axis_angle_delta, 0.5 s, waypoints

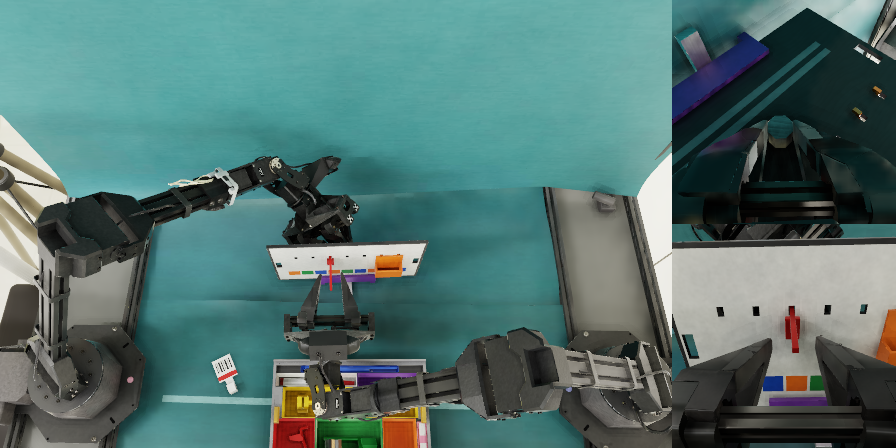R 161 29 127, 100 3 3, 3 -100 -1, 32. L 226 4 108, -45 -63 -63, 1 -71 71, 17. Camera -147 -4 1031, 42 3 -91, 2 -100 -2

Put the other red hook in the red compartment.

right position: 0.8 0.0 0.0; rotation: -0.67 0.57 0.47 0.1; gripper: 2.3
left position: 0.0 0.0 -0.4; rotation: 0.21 -0.31 -0.93 0.7; gripper: 0.0
